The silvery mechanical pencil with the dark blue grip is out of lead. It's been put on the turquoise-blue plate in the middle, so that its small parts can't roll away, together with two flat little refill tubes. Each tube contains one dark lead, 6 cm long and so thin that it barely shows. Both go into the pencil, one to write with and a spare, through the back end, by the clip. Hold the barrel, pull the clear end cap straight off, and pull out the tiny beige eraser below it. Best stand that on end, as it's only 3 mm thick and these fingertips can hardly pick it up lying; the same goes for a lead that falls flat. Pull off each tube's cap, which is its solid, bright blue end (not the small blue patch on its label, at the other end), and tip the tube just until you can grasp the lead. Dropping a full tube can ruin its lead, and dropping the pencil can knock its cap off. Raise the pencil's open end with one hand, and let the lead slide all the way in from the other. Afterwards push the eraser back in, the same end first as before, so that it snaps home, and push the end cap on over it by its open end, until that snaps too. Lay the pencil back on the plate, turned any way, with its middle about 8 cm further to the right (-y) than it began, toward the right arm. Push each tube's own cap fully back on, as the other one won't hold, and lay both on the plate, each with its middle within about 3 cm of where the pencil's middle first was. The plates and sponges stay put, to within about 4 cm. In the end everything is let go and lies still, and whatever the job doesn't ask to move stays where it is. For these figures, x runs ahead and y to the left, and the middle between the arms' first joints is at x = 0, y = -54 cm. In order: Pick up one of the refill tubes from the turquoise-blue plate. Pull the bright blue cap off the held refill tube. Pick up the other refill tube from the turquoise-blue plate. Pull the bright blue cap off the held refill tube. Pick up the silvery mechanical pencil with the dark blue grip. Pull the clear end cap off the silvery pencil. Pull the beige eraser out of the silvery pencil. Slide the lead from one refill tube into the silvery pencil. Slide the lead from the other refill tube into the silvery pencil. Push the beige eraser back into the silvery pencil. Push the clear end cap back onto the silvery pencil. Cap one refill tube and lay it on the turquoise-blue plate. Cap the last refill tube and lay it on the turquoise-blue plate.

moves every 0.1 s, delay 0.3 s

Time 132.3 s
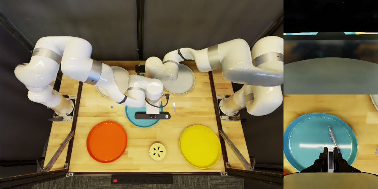C568 R513725337500600490400500499010 L513725318499600503600500501019

R496508499 L450504496
R489522497 L441509501
R482533495 L438514505
R481544493 L438516507
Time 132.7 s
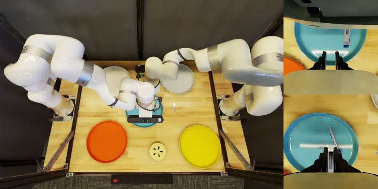C568 R512726337500600490400500499010 L499726314500600503600500501019

R479548493 L438517508
R484541494 L439517508
R489534496 L439517508
R493521498 L441517508
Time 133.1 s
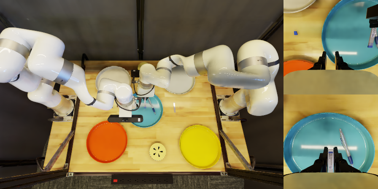C568 R504741335499600490400499499010 L474732317500600503600500501019

R497514498 L442517508
R499507499 L452516507
R499503499 L462515505
R499501499500500500514 L476511503
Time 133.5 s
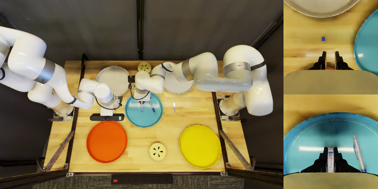C568 R501751334500600490400500499010 L450739320500600503600500501019

R500500499500500500509 L487507502
R500500499500500500506 L496503501
L498501500
hold
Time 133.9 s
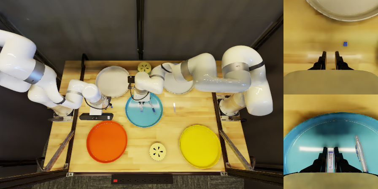C568 R500752334500600490400500499018 L439743322500600503600500501019

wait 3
R500498500
R500497500
R500490500
R501483500
R510479500
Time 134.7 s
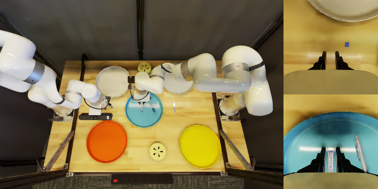C568 R500752334500600490400500499018 L439744322500600503600500501019

R521478500
R539483499
R551488499
R561493498
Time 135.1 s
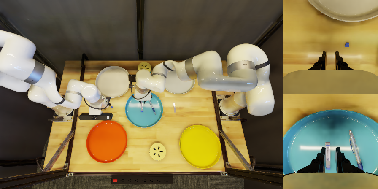C568 R505744333500599490400500499018 L439744322500600503600500501019

R562494498
R563494498
R562494498
R554499499
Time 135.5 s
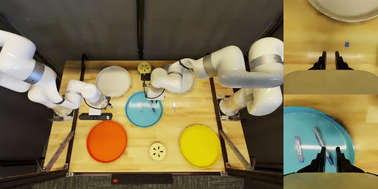C568 R527741332500600490400499499018 L439744322500600503600500501019

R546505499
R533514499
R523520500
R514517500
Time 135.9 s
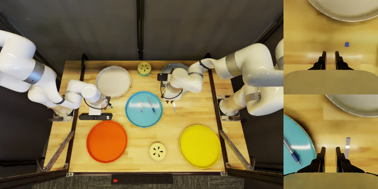C568 R549741331500600490400499499018 L439744322500600503600500501019

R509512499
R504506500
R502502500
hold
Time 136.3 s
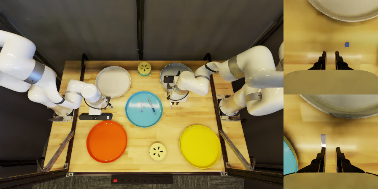C568 R555747331499600490400499499018 L439744322500600503600500501019

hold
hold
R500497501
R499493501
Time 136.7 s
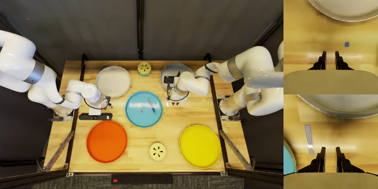C568 R556747331500600490400500499018 L439744322500600503600500501019

R490491508501499500500
R481491516
R474499520500498500500
R472507522
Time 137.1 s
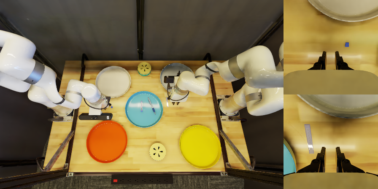C568 R555745332500600491400500498018 L439744322500600503600500501019

R481510516
R491508509
R497505503
R499502501
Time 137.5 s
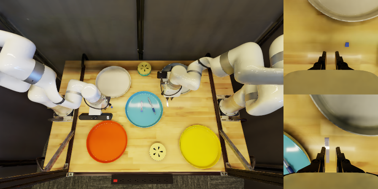C568 R545746340501600491400500496018 L439744322500600503600500501019

hold
hold
hold
R500503500 L504500500
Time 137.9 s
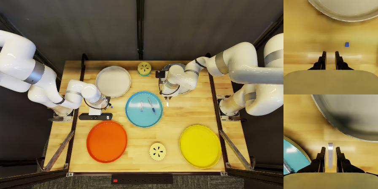C568 R544747341501600491400500496018 L439744322500600503600500501019

R500506500 L508500500
R500511500 L517502501
R500514500 L525503501
R501512499 L523509501
R502508499 L519514500
R501505500 L508519500
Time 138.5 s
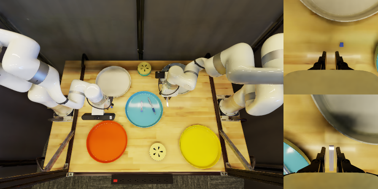C568 R544751342500600491400500496018 L445744322500600503600500501019

R501503500 L502520500
L498516501
L498511501
L500506500
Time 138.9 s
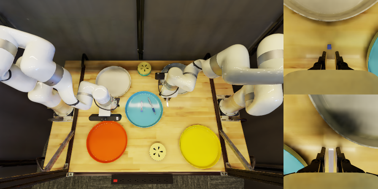C568 R544753341501600491400500496018 L451751322500600503600500501019

L499503500
R500500500500500500495 L500501500500500500495
R500500500500500500495 L500501500500500500495
R500500500500500500491 L500500500500500500490
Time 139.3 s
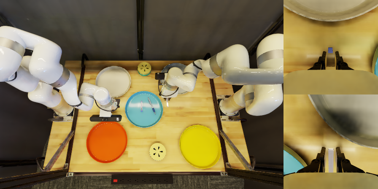C568 R544753341501600491400500496018 L450754322500600503600500501019

R500500500500500500492 L500500500500500500492
R500500500500500500493 L500500500500500500493
R500500500500500500495 L500500500500500500495
R500500500500500500495 L500500500500500500495
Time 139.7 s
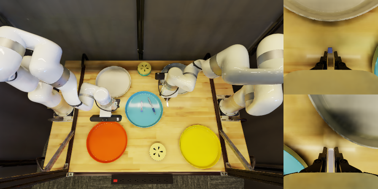C568 R544753341501600491400500496010 L450754322500600503600500501009

R500500500500500500495 L500500500500500500495
R500500500500500500505 L500500500500500500505
hold
hold
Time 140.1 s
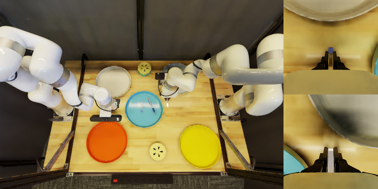C568 R544753341501600491400500496010 L450754322500600503600500501009

hold
R500499500 L500499500
R500497500 L500497500
R500490500 L500489500
R500483500 L500483500
R493473502 L509474499
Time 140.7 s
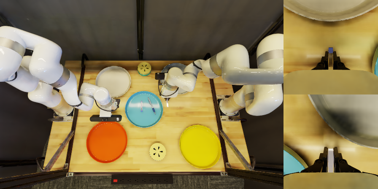C568 R544753341501600491400500496010 L450753322500600503600500501009

R488466503 L516470498
R472462506 L535471496
R462462509500501502500 L547475495
R455464510 L554479494
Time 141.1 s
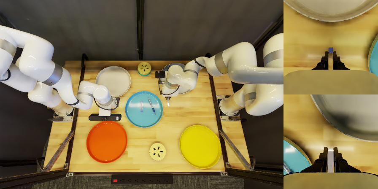C568 R543744341502600490400502496010 L452744322498600503600502501009

R454467510500502501500 L558481494
R459475505 L560482493
R464482501 L560482493
R473491494 L559482493
